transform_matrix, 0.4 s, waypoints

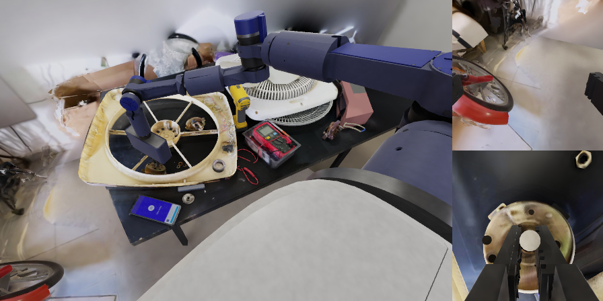R 537 -174 68, 0 1 -100, -97 -26 0, 8. L 591 418 53, 83 -2 -56, 0 -100 3, 82. Base. Head -43 53. Camera 23 -54 739, 44 -41 -80, -68 -73 0
right matrix: 0.256 -0.967 -0.004 0.537 -0.967 -0.256 0.009 -0.174 -0.010 0.002 -1.000 0.068; gripper: 0.008
left matrix: 0.561 -0.002 0.828 0.591 0.023 -1.000 -0.018 0.418 0.828 0.029 -0.561 0.053; gripper: 0.082
base: 0.000 0.000 0.000
head: -0.752 0.925

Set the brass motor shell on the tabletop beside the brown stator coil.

right matrix: 0.257 -0.966 -0.007 0.530 -0.966 -0.257 0.003 -0.189 -0.005 0.006 -1.000 0.077; gripper: 0.000
left matrix: 0.560 -0.002 0.829 0.591 0.023 -1.000 -0.018 0.418 0.828 0.029 -0.559 0.053
base: 0.000 0.000 -0.001
